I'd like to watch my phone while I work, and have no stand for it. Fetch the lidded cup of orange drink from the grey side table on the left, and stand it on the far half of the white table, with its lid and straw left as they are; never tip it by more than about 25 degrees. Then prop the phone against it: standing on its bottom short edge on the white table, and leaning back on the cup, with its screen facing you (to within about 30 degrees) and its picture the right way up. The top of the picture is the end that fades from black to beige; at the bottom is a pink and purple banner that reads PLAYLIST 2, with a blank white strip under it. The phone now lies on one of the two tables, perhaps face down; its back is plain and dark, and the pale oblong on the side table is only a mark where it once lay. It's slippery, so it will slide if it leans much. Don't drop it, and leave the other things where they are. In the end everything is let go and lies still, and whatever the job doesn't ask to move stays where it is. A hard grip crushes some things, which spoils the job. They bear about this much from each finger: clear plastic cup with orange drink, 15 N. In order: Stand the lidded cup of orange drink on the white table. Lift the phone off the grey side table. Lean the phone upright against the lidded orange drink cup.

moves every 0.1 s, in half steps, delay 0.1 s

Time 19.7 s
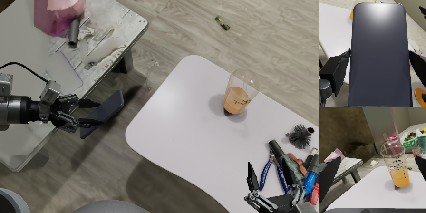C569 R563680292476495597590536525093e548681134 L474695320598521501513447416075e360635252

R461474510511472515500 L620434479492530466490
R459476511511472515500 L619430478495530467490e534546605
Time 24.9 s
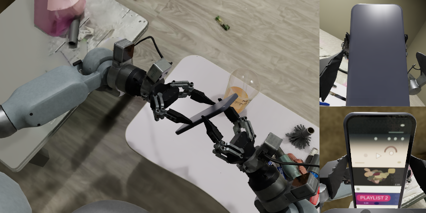C569 R531657312438467571554548569076e559696171 L530662308583477449445453431092e396671292

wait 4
L492502506
L483504512
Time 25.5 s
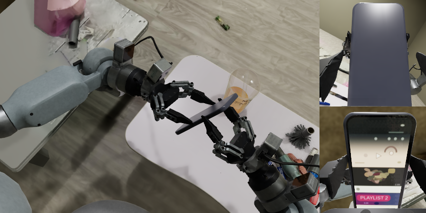C569 R531657312438467571554548569076e559696171 L530662308583477449445453431092e396671292

R505512507496506495490 L465510526501496502500
R511524511492510492490 L452512536499492503500
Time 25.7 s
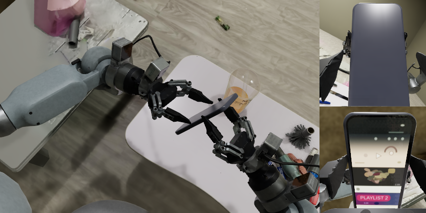C569 R531658313439469573557548567076e559696170 L526662311584478450446453430092e393669292

R522552521486522482490 L440514552499478503500
R532572530480532474490 L433512561499468503500
